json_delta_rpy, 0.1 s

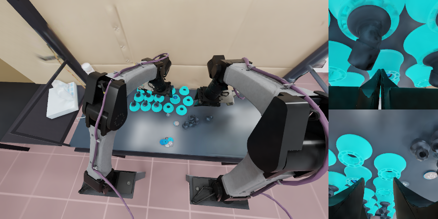R 377 -151 86, 10 5 -99, -99 4 -9, 34. L 439 -12 37, 12 -16 -98, 97 -17 15, 0. Camera 66 -19 587, 46 6 -89, 7 -100 -3

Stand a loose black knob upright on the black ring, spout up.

{"right": {"position": {"x": -8.9, "y": -12.8, "z": -3.4}, "rotation": {"roll": 0.0, "pitch": -0.1, "yaw": -0.2}, "grip": 0.40}, "left": {"position": {"x": 0.4, "y": 0.2, "z": 0.0}}}
